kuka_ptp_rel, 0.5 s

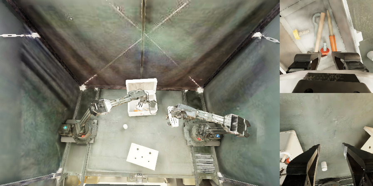R joints -23 -20 33 12 73 151, 58 -204 182, -16 14 -98, -99 -7 15, 42. L joints 25 39 -30 -1 85 44, 216 8 97, -5 7 -100, -94 33 7, 25. Camera -175 8 1137, 44 0 -90, 2 -100 1

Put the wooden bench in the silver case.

R: PTP_REL {A1 13.24, A2 -0.53, A3 0.18, A4 -6.45, A5 -2.92, A6 4.91}
R: GRIP(43.9)
L: PTP_REL {A1 -0.86, A2 -5.34, A3 -1.58, A4 0.10, A5 3.45, A6 6.71}
L: GRIP(31.4)
